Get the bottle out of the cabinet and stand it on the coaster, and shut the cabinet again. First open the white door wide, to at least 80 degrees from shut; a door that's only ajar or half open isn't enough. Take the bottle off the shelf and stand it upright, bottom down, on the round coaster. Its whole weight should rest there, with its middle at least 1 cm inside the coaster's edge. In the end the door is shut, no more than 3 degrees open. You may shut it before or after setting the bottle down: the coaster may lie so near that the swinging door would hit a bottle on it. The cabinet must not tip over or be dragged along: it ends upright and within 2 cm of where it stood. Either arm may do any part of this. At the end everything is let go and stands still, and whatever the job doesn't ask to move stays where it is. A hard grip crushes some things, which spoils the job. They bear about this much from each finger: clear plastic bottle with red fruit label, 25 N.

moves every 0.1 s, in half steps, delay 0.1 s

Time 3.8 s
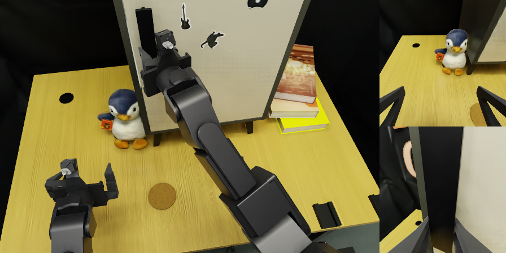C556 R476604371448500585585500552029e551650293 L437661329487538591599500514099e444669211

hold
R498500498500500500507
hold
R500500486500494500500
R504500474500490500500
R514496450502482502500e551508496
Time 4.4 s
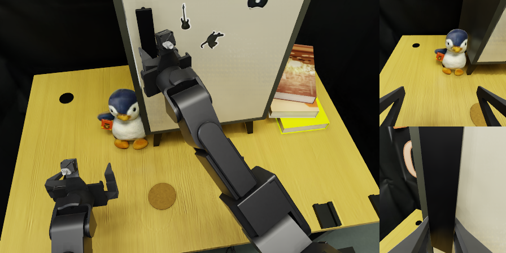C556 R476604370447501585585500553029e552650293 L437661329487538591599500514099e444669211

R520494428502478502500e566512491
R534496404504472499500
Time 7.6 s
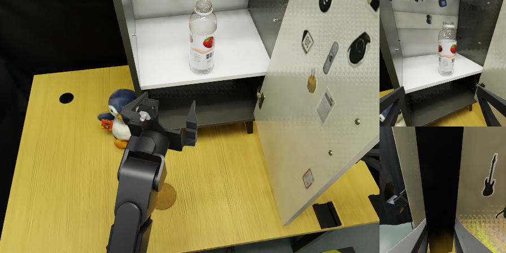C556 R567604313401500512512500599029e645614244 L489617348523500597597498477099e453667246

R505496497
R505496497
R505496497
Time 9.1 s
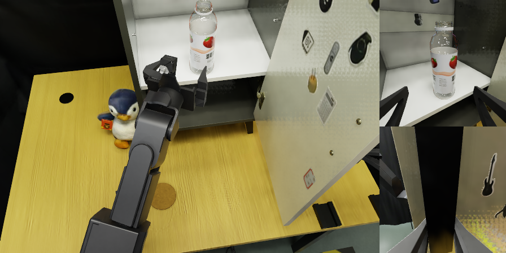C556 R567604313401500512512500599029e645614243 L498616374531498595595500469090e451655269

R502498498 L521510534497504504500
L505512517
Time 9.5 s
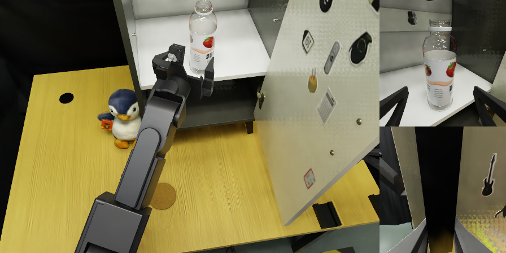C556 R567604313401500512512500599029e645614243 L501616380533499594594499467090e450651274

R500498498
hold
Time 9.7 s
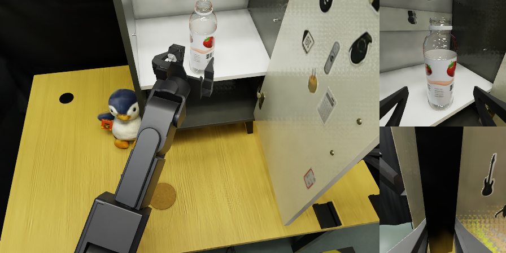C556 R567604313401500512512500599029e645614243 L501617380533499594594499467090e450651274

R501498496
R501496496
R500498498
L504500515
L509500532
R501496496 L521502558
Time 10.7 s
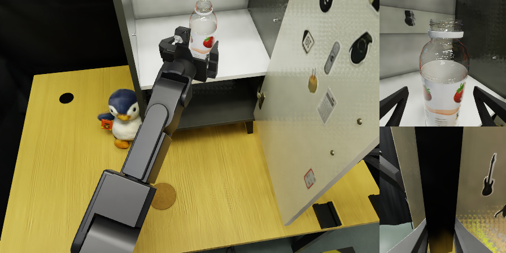C556 R567604313401500512512500599029e645614243 L505615394533497594594498467090e453642285

L513516531496498501495
R499496496 L516510513498502500494
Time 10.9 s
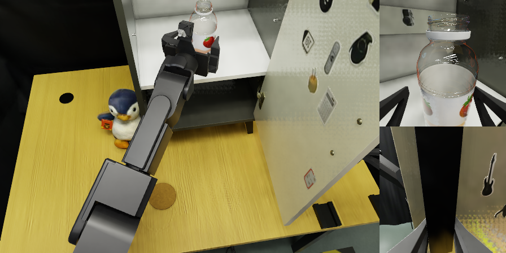C556 R567604313401500512512500599029e645614243 L505616398532499595595500468086e452638288

R499496496 L520502503498502500494e505490509
R500498498 L514496498500502500494
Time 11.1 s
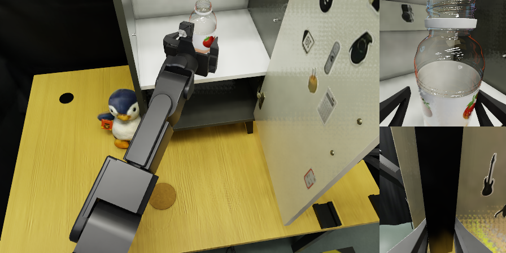C556 R567604313401500512512500599029e645614243 L505618399532500595595499468082e453638289

L514496498502502502494
L506496499500500500494
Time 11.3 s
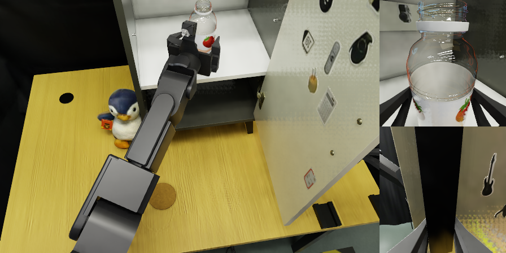C556 R567604313401500512512500599029e645614243 L507617399533500594594499467077e453637289

L508498499500502500494
L504498499500500500494
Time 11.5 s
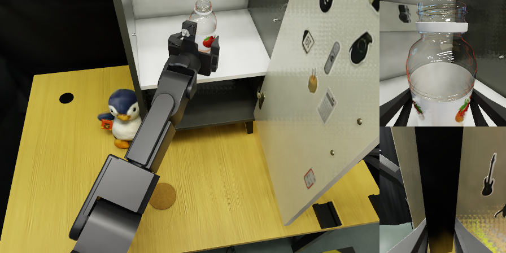C556 R567604313401500512512500599029e645614243 L507617399533500594594499467072e453637289

L502498500500500500494
L504498501500500500494
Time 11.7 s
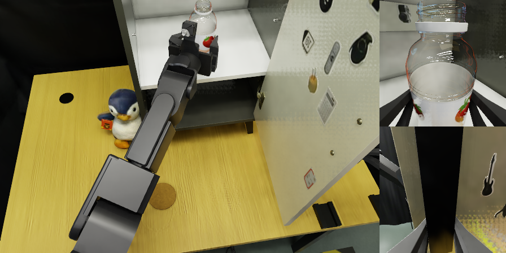C556 R567604313401500512512500599029e645614243 L507617399533500594594499467068e453637289

L502498500500500500495
hold
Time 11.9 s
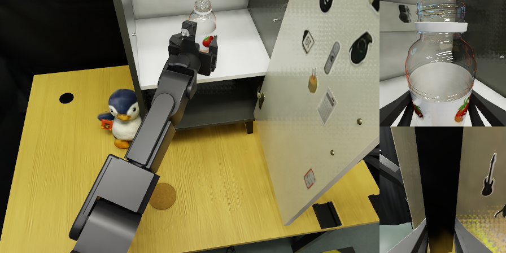C556 R567604313401500512512500599029e645614243 L507617399533500594594499467066e453637289

hold
L502500500500500500507
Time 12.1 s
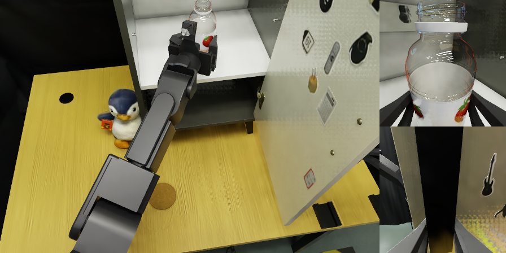C556 R567604313401500512512500599029e645614243 L507617399533500594594499467065e453637289

L499486492
L496470485
R489498494 L487464455
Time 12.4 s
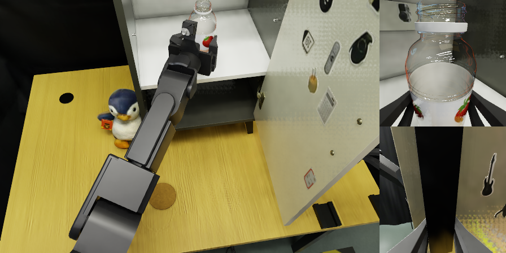C556 R567604313401500512512500599029e645614243 L507617399533501594594499467065e453637289

R477498492 L477466429
R448498485 L457492392e436558435
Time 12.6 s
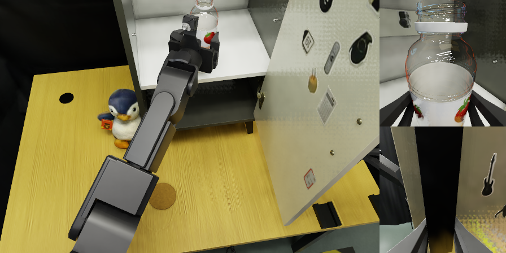C556 R567604313401500512512500599029e645614243 L507611394533501594594499467065e451638288

R428496482502500502500 L444516371e427568413
R413496484501502504500 L440530360502498500500
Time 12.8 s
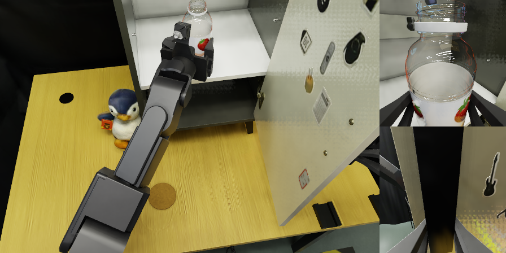C556 R563604312401502513513500599030e644615244 L502611385532501595595499468065e446643282

R409496485504504503500 L443532363504496499500
R408496491504504503500 L443556377504492499500
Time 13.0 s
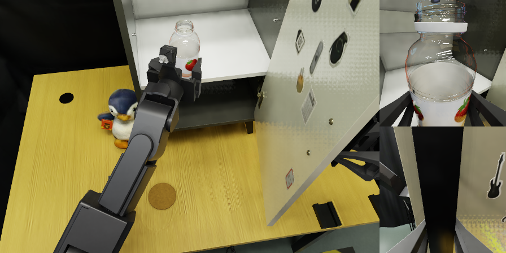C556 R555604311401501516516501599030e642619245 L496614372531501595595499469065e439650272

R410496495501504504500 L433578392502486500500
R409496501502506502500 L431598402498484500500
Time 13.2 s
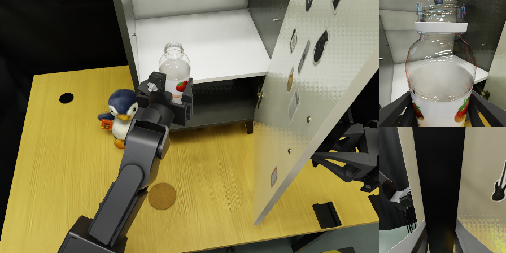C556 R547604311402501519519500598029e639624247 L490620361527499596596500473065e435656261

R410496504502508502500 L430600405498484500500
R411496510501510504500 L434604410498484500500
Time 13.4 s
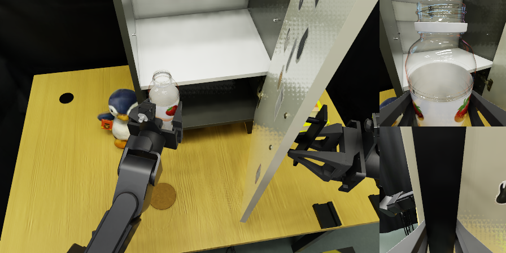C556 R539604312403502522522500597029e635630251 L485630352522499597597500478065e432661249

R413496514501510504500 L427604413498482500500e486526362
R414496518502510502500 L432616420496482501500e493518369
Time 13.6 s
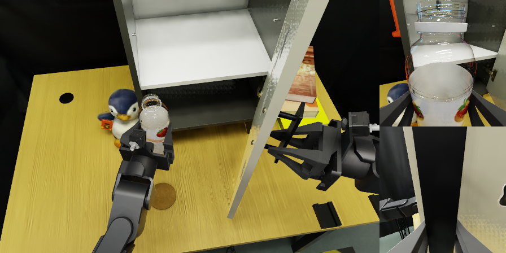C556 R531604314404501527527500596029e630635256 L479639344517498599599500483065e430664236

R415496523502512502500 L435622425496482499500
R416496529502512502500 L447630439494486501500
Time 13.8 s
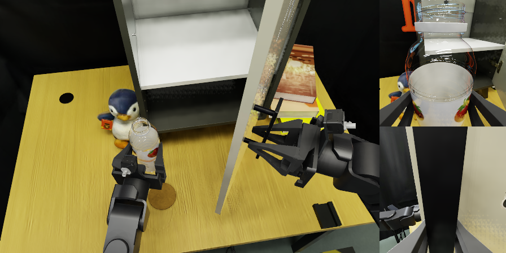C556 R523604316405501532532500595029e623641261 L473648337512496599599499488065e430665224

R416496533500514502500 L450642449489488502500
R416498543500516502500 L463630466489492502500
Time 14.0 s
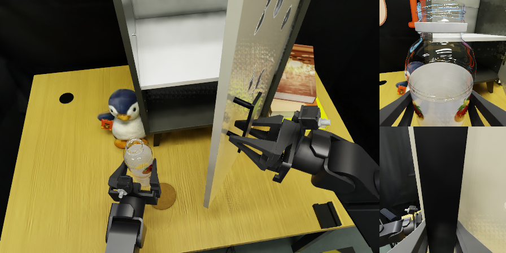C556 R516604320407500537537499593029e615646266 L469659332508495600600499492065e430666217

R415498547500516502500 L471616477491494505500
R414498557500520502500 L480584487493496503500
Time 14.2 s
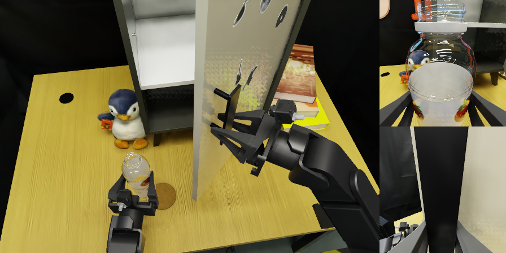C556 R508604324410500544544499590029e605651271 L467670329506496600600500494065e430666213

R412498565500522502500 L488566488492496501500
R415498575498524502500 L490536488
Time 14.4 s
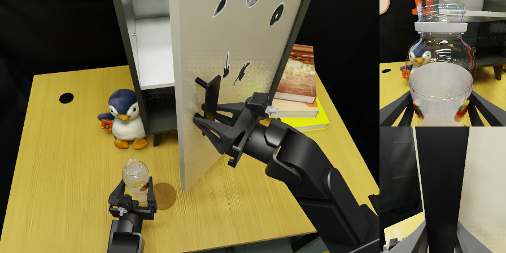C556 R501604330414499551551499586029e595654276 L466676329505498600600501495065e430666213

R415500583498526500500 L494522489
R420500594498528500500 L508522499496502497500
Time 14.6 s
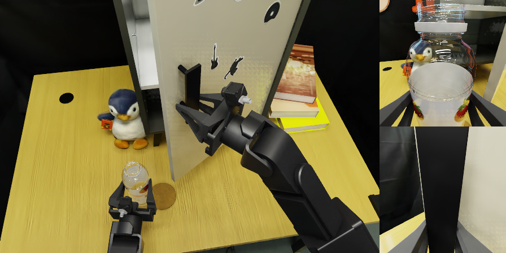C556 R494604337419499559559499581029e584655280 L465678329505498600600502495065e430666213

R425500601496530499500 L521530508496506497500
R436502607496532499500 L542552525496510497500
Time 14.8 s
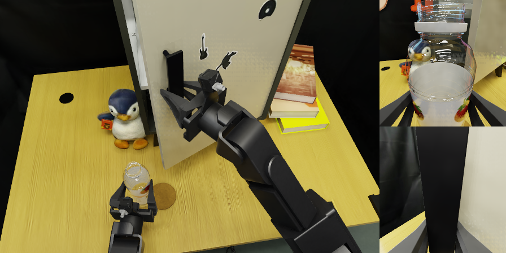C556 R487603346426499567567499574028e574655285 L466680329506499600600501494065e431666213

R442504608498532500500 L558558544500514498500
R457504600496530499536 L550570539498510500500
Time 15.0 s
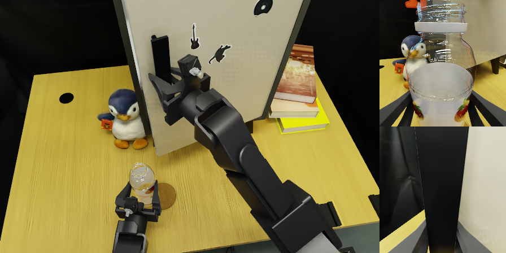C556 R481603355434499575575500566028e565653289 L470684332511498599599501489065e433667217

R467506590496526497536 L531578521496506501500
R477500563498518498525 L512574504494502501500
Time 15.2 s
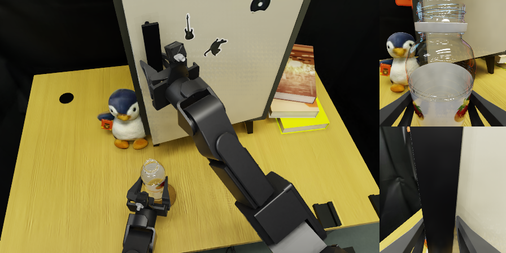C556 R478604365442500581581500558048e558651292 L476689336514497599599500486065e436667223

R479498543498510500507 L502560500494500501500
R487490520e492478523 L502534500
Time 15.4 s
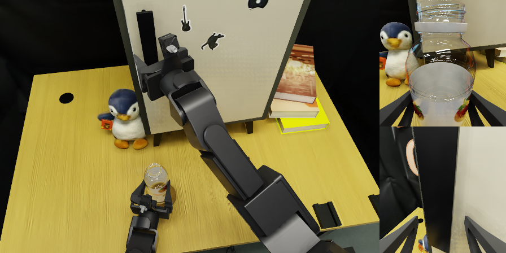C556 R476605370446501584584500554062e555649294 L476696336515499599599501485065e437668225

R490488509e502480523 L502522502
R486486498 L502510500
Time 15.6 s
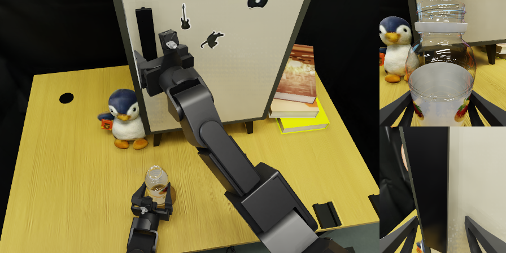C556 R476605372448501586586502552063e554648295 L476699336515499599599501485065e438668226

R496490501 L502506500
R497494504 L502506498
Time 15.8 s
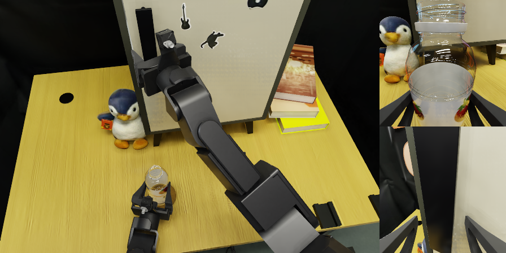C556 R476605372448501585585501552063e555647296 L476699337515499599599501485065e438668226

R496494501 L502506498
R496494501 L502506498
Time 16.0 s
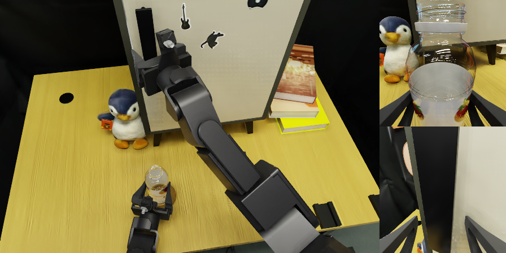C556 R476604372448500585585501552063e555647296 L476699337515499599599501485065e438668226

R498496500 L503506496
L501506496
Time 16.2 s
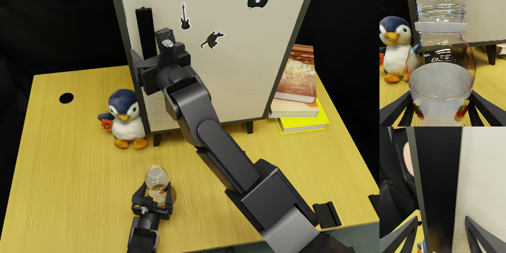C556 R475604372448500585585501552063e554646297 L476699337515499599599501485065e438668226

L500504498
L500504498
L501504496
L500504498
L500504498
hold
L500504498
hold
R508500487 L500502500500500500531
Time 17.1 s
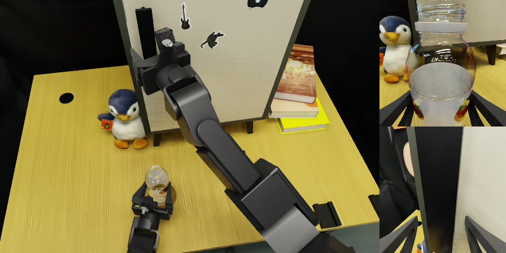C556 R475604372448500585585500552063e555646297 L477699337515499599599501485065e438668226

R517500472 L500500500498500500531
R536498441 L500494500500500500520
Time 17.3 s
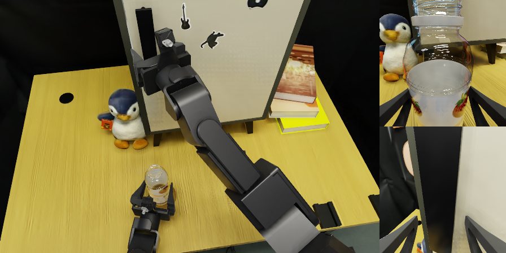C556 R476604372448501585585500552063e555647297 L477701337515501599599501485083e438668226

R547500412 L500484502
R547504408 L496486485
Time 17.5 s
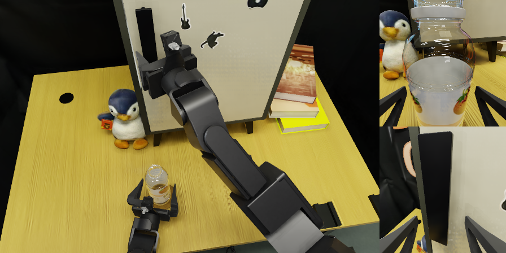C556 R480603367448501586586500552063e558649295 L477701337515501599599501485094e438668226

R542496416e543530462 L493488466
R533490436e531518475 L489486429
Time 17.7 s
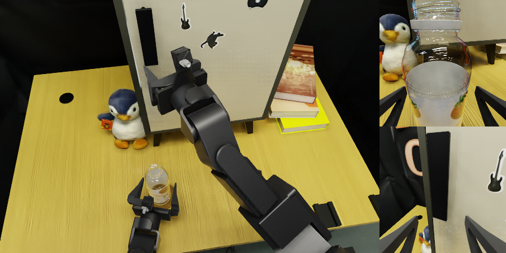C556 R484604359448502586586500552063e562652291 L477699336515500599599500485094e438668225

R522494453 L478486401
R510500473 L478472401
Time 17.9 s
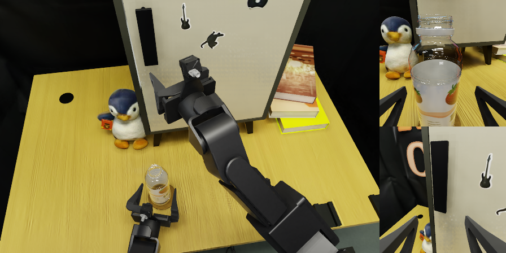C556 R487603354448500585585500552063e565653289 L476698329515500599599499485094e437668219

R505504485 L483458420
R503504492 L488454451
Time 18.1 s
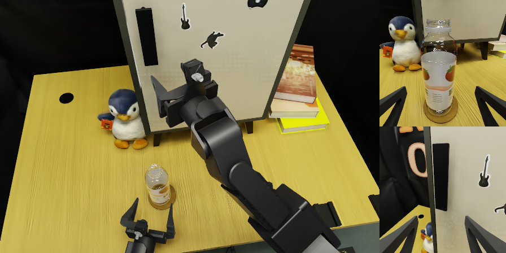C556 R488603352448500585585500552063e566654288 L475697319515502599599499485094e434666209

R503504492 L489462468
R501504494 L491482482
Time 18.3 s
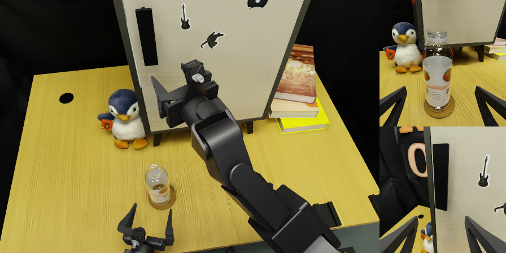C556 R488603352448500585585500552063e566654288 L475693315515500599599499485094e432665205

L491492490
L490498496
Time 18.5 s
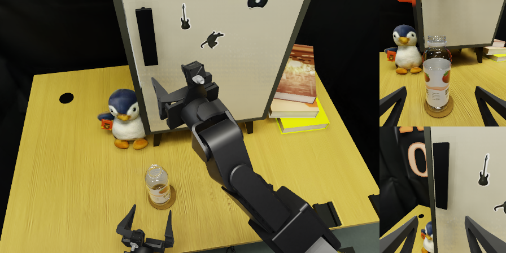C556 R488603352448500585585500552063e566654287 L475691314516500599599498484094e431665204

L490498496
L492500497
